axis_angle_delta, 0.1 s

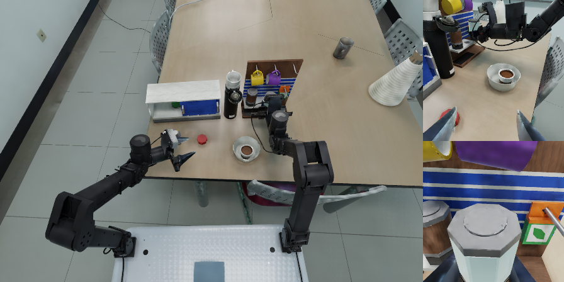R 556 -286 134, 99 -2 -16, -2 -100 0, 44. L 326 58 175, 38 -90 -20, -92 -39 0, 62. Camera -88 -31 921, 50 0 -87, -3 -100 -2

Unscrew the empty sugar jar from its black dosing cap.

right position: -4.0 1.7 1.1; rotation: -0.86 -0.28 0.43 12.0; gripper: 3.2
left position: 0.0 0.0 0.0; gripper: 6.3
